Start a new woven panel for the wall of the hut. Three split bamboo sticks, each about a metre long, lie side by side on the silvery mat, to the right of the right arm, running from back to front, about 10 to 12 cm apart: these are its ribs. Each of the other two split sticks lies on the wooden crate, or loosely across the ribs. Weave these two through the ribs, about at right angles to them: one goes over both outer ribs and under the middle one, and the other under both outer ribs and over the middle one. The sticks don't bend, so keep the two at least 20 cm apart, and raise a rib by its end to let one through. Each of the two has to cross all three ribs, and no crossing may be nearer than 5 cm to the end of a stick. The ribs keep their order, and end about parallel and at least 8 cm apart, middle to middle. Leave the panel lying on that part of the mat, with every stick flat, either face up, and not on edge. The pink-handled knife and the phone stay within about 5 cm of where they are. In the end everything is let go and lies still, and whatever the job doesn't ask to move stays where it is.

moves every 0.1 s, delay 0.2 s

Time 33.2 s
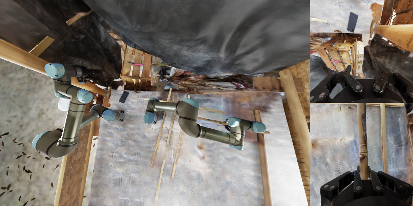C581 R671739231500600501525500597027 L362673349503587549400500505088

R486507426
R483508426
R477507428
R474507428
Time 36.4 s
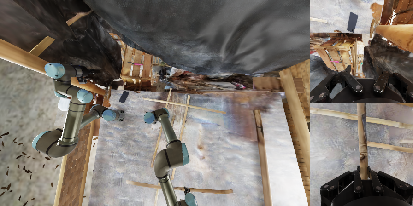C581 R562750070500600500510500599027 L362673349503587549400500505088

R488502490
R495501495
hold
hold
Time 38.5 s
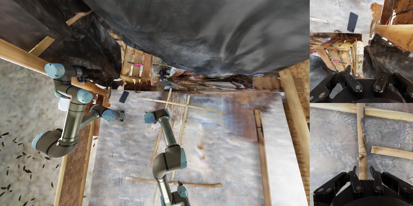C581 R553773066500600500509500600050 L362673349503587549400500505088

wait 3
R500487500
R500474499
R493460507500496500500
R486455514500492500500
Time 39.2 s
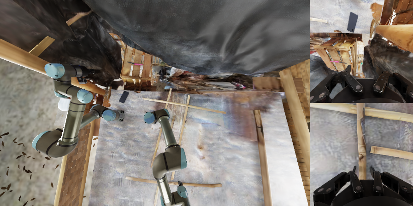C581 R553771067500600500509500600050 L362673349503587549400500505088

R469467531500482500500
R458483541500474500500
R450496550500469500500
R450495549500470500500
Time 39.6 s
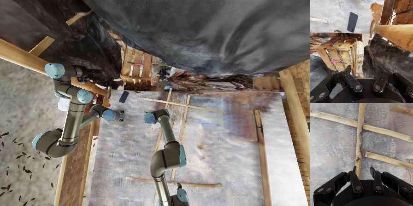C581 R547758074500600500494500600050 L362673349503587549400500505088

R450496549500471500500
R450496550500471499500
R450497550500470499500
R450496550500470500500
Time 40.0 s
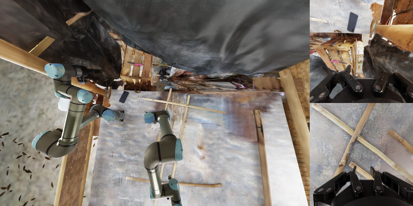C581 R529757092499600500457499590050 L362673349503587549400500505088

R451497549499471500500
R450497550499471500500
R450497549500471500500
R451497549500470500500
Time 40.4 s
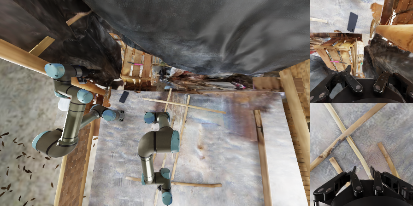C581 R511756111500600500427500568050 L362673349503587549400500505088

R456497543500474500500
R461498538500477500500
R472498527500484500500
R479499521500488500500
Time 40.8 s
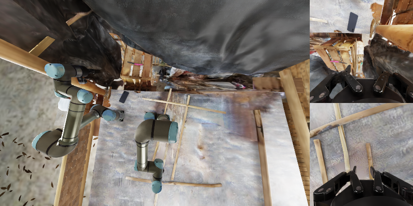C581 R494755128500600500408500538050 L362673349503587549400500505088

R490499510500495500500
R496500504
hold
hold
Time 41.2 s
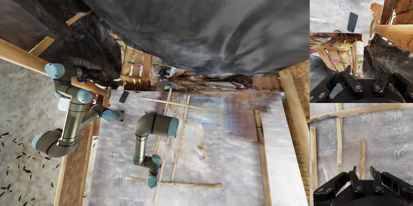C581 R487755135500600500403500525050 L362673349503587549400500505088

hold
R503506511500500500490
R506513522500501500490
R511521537500502500490
R513524543
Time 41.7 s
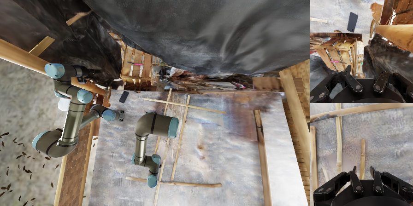C581 R488756137500600500403500526046 L362673349503587549400500505088

R512527541500502500500
R510528534
R505525518
R502521509
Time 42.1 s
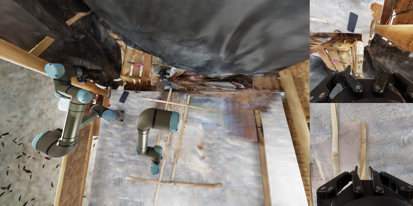C581 R492765152500600500404500528040 L362673349503587549400500505088

R500516501
R500514501
R500508500
R500504500
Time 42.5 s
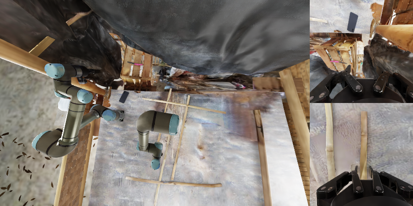C581 R493772155500600500404500528040 L362673349503587549400500505088

hold
hold
hold
R500501501500501500500
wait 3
